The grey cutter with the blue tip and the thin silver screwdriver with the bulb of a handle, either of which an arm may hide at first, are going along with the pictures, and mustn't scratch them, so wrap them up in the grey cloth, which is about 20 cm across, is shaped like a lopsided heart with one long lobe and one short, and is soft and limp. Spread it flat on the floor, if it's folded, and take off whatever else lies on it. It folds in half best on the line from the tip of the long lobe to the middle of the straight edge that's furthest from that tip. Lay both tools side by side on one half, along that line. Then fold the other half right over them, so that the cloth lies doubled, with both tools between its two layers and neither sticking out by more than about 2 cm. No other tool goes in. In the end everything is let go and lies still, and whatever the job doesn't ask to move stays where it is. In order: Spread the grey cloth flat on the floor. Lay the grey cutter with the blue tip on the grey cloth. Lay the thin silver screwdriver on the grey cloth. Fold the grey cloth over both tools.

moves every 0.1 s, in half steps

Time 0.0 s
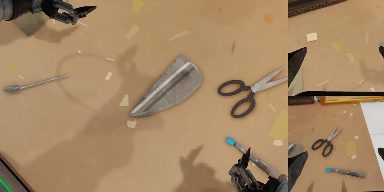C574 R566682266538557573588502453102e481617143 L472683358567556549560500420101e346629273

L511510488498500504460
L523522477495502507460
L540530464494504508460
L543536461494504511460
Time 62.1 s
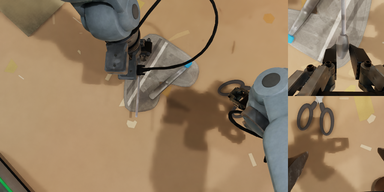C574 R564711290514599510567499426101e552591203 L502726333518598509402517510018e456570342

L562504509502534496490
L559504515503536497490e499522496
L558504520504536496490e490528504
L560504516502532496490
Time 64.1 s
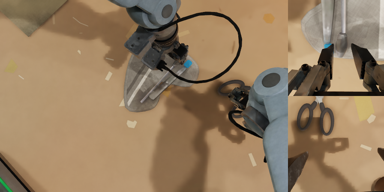C574 R564711290514599510567499426101e552591203 L525737337526597498428521566027e451593338

hold
L496504501
L496504501
hold
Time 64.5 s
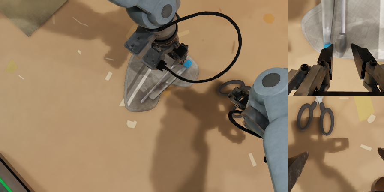C574 R564711290514599510567499426101e552591203 L525737337526597498427521565027e451592338

hold
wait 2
L499482501
L499464501
L488442511505502506506
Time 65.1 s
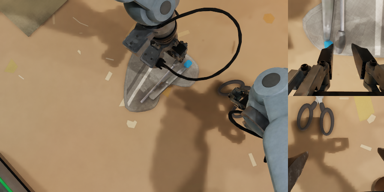C574 R564711290514599510567499426101e552591203 L524733338525597499427519565028e449589341

L473434518512504511506e476450543
L458460524512504511500e464474540
L446490521505502509500
L444504521504502507500
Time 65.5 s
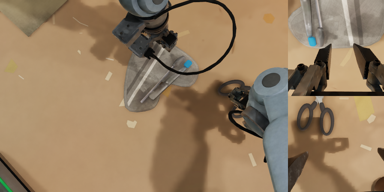C574 R564711290514599510567499426101e552591203 L514727343518598506427509568033e444584347

L452504527505502506500
L458506524505502506500e472506517
L466504519505502506500e472512514
L471506510
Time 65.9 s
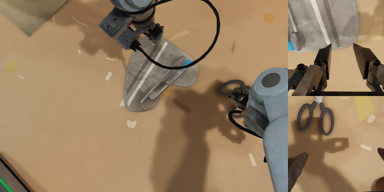C574 R564711290514599510567499426101e552591203 L506728349514599510428504569033e440584350

L479506503501502504500
L486504502
L489502502
L487502504e483510508
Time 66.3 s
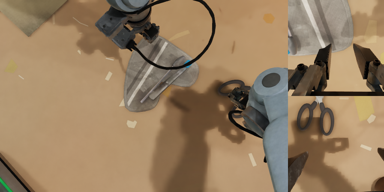C574 R564711290514599510567499426101e552591203 L504729350513599511428502570033e438584351

L484502506501500501500e480512507
L486504502
L489504499501502501500
L487502504
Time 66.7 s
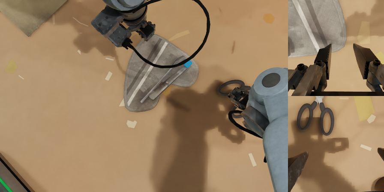C574 R564711290514599510567499426101e552591203 L501729352512599512428501570033e436585352

L490502501
hold
hold
hold
L500512500
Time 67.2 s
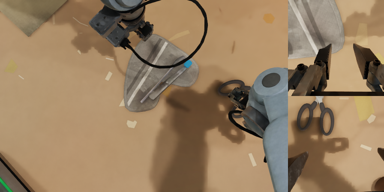C574 R564711290514599510567499426101e552591203 L500730352512599512428500570033e435586352

L501524501501498501500
L500522500
L500518500
L501518504
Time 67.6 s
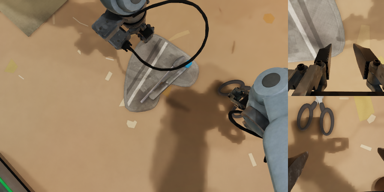C574 R564711290514599510567499426101e552591203 L501734352511599513428499569033e437589350

L500518500e491526492
L500514500e488524495
L500514500
L501514504
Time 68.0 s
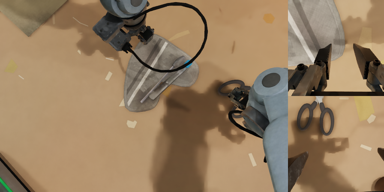C574 R564711290514599510567499426101e552591203 L501737353511599513428499569033e436593349

L503516500
L501510499497500500468
L500504497499500501468
L500500503500500500480
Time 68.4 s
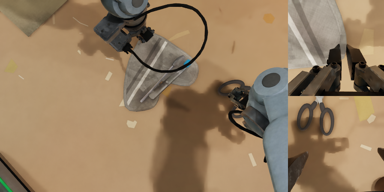C574 R564711290514599510567499426101e552591203 L501738353511599512428500569009e436594348

L500500500500500500492
L500500500500500500492
L500500500500500500492
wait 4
L507484493497498497492
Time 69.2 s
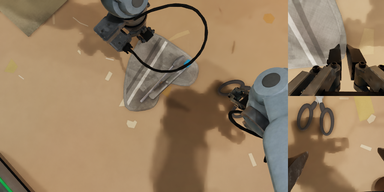C574 R564711290514599510567499426101e552591203 L501738353511599512428500569009e436593348

L516468488495494494492
L528452483493492493492
L532444479494492490492
L541442474491492487492e475480523
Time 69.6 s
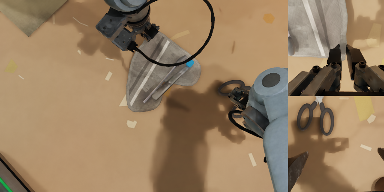C574 R564711290514599510567499426101e552591203 L505729349516598508424507564009e433589352

L543442470488490487492e473486518
L550450463490488485492
L556458461490490485492
L535476474493496493492
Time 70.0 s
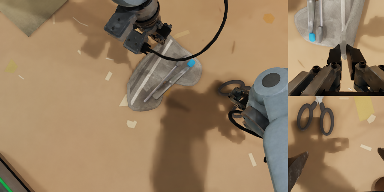C574 R564711290514599510567499426101e552591203 L514721342524597502420519558009e430588354

L540486475495494491492
L553490463492490488492
L537494470495494491492
L534510472495494491492e502530485
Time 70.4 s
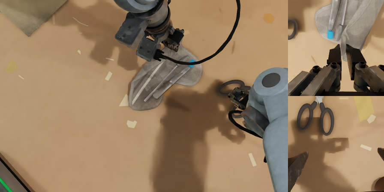C574 R564711290514599510567499426101e552591203 L522719337531595500419526553009e432590352

L544522466494492490492e509544474
L533516471495494494492
L528520478496496496492
L532530485497494494492
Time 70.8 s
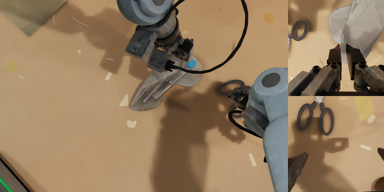C574 R564711290514599510567499426101e552591203 L530724331535594498419532548009e434596348

L524526482
L515526490
L514526495
L512524492499498499492e501530477
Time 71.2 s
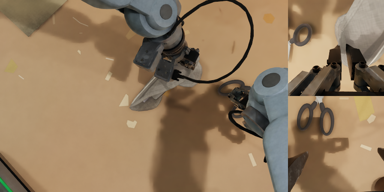C574 R564711290514599510567499426101e552591203 L533729328536593497419533547009e438601343

L509520495e495528483
L506518497
L506514497
L503514497
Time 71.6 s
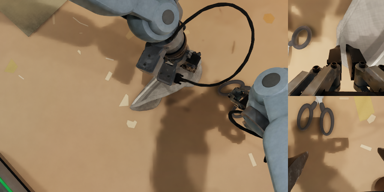C574 R564711290514599510567499426101e552591203 L534732327537593497418534546009e438605340

L503516497
L503516497
L500512500
L497508500500500500516
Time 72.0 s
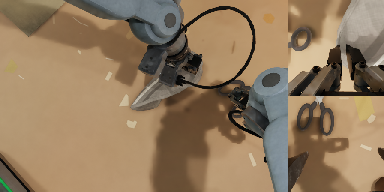C574 R564711290514599510567499426101e552591203 L535734327537593497418534546010e439606338

L496506501500500500516e492510497
L497506500500500500513e492510497
hold
hold
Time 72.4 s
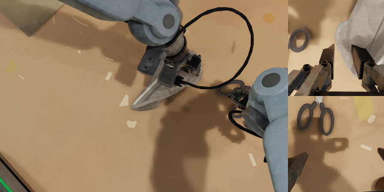C574 R564711290514599510567499426101e552591203 L535735327537593497418534546024e438607338

hold
hold
hold
hold
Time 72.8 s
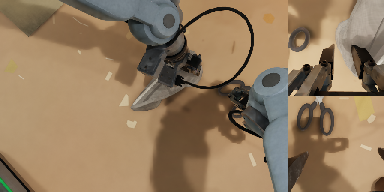C574 R564711290514599510567499426101e552591203 L535734327537593497418534546024e438607338

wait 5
L494482500
L489466499
L490436504
L491418502
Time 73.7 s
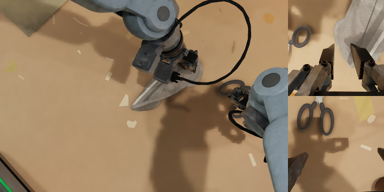C574 R564711290514599510567499426101e552591203 L532727328536593498418533546024e433603344

L476416516500502497540
L459424529499502499540
L445452541500500500540e429474544
L450470540500502497540e434484532
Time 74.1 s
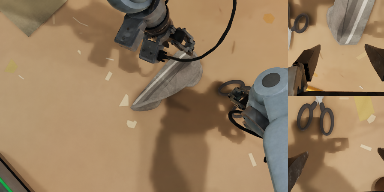C574 R564711290514599510567499426101e552591203 L523715335537593498418534547073e422595354

L450486528497500500536
L450488534499500501522
L451484538500502500508
L454484541
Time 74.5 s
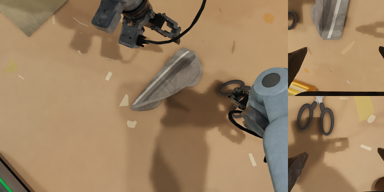C574 R564711290514599510567499426101e552591203 L512713343536593497418533547101e412592358

L458486534
L466488528
L470490524
L476490518
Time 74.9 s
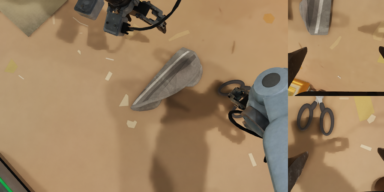C574 R564711290514599510567499426101e552591203 L505711348536593497418533547101e405589361

L484490515
L491494508e483500502
L493496507e484502501
L491496505
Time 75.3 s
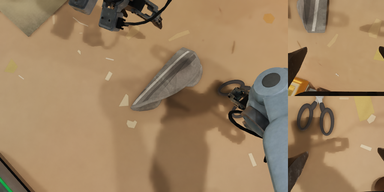C574 R564711290514599510567499426101e552591203 L502710351536593497418533547101e401589361

L487498509
L488496508
L488496508
L491494508
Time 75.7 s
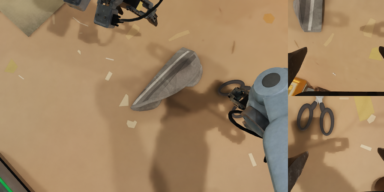C574 R564711290514599510567499426101e552591203 L500710352536593497418533547101e399588361

L497496505
L501496501
L503496500
L503496500
hold
L503496500
hold
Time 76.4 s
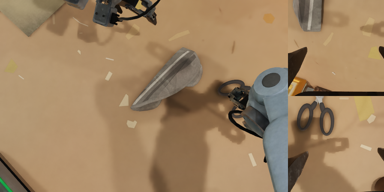C574 R564711290514599510567499426101e552591203 L500710353536593497418534547101e399588362

hold
hold
hold
hold
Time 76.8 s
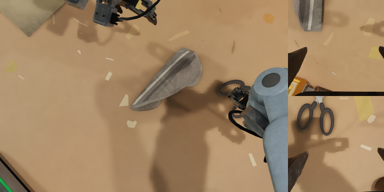C574 R564711290514599510567499426101e552591203 L500709353537593497418534547101e399588362

hold
hold
hold
hold
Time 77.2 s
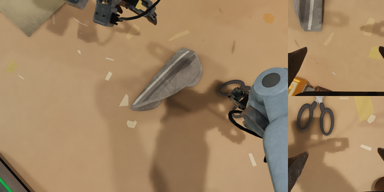C574 R564711290514599510567499426101e552591203 L500709353537593497418534547101e399588362

hold
hold
hold
hold
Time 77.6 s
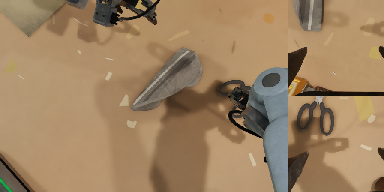C574 R564711290514599510567499426101e552591203 L500709353537593497418534547101e399588362

done
